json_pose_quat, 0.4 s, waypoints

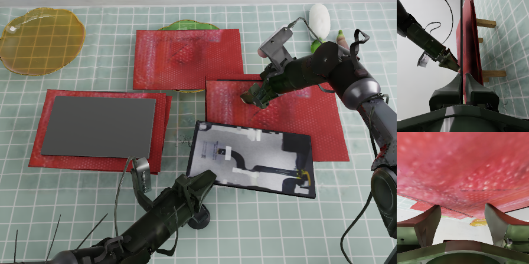R 442 -110 138, 32 51 -80, -77 63 9, 70. L 214 -3 173, 71 -66 -23, -25 7 -97, 5. Camera -8 1 813, 45 2 -89, 1 -100 -2
{"right": {"position": [0.442, -0.110, 0.138], "rotation": [0.262, -0.395, 0.863, 0.173], "gripper": 0.070}, "left": {"position": [0.214, -0.003, 0.173], "rotation": [0.213, -0.355, 0.698, -0.584], "gripper": 0.005}}

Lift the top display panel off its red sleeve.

{"right": {"position": [0.434, -0.115, 0.149], "rotation": [0.258, -0.395, 0.863, 0.180], "gripper": 0.066}, "left": {"position": [0.214, -0.002, 0.184], "rotation": [0.213, -0.356, 0.685, -0.598], "gripper": 0.000}}
